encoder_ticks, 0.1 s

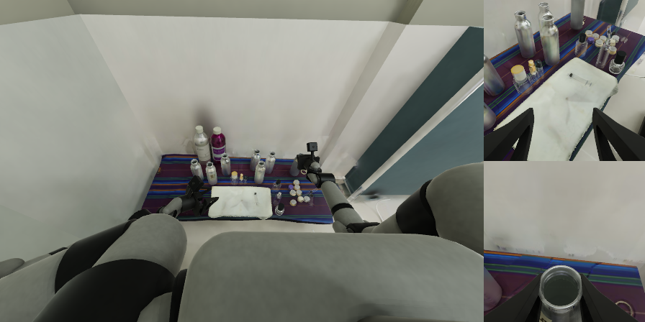R joints -3 12 2 -73 9 5 -12, 660 -260 164, 92 11 -38, 11 -99 -1, 31. L joints 37 84 1 -129 39 -13 -19, 388 176 212, 57 -72 -40, -79 -61 -1, 52. Torso joints 280. Base. Camera 63 65 763, 68 -1 -73, 1 -100 2
2010,2185,2068,1217,2150,2109,1915,31,2467,3002,2065,581,2493,1897,1829,52,280,0,0,2048

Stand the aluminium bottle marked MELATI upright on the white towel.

2038,2234,2063,1053,2196,2221,1946,18,2467,3002,2065,581,2493,1897,1829,53,280,0,0,2048
